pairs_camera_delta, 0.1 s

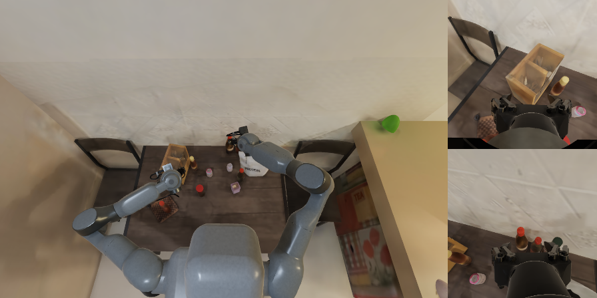R 75 -61 1300, -15 -11 98, 96 -26 12, 80. L -290 134 1236, -23 -4 97, 91 -38 19, 89. Camera 1394, -2 -48 -88

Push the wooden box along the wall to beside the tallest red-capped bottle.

R: position x=+0 y=+0 z=+0 rotation rx=+0.0 ry=+0.1 rz=-0.1 grip=+1 | L: position x=-5 y=+0 z=+19
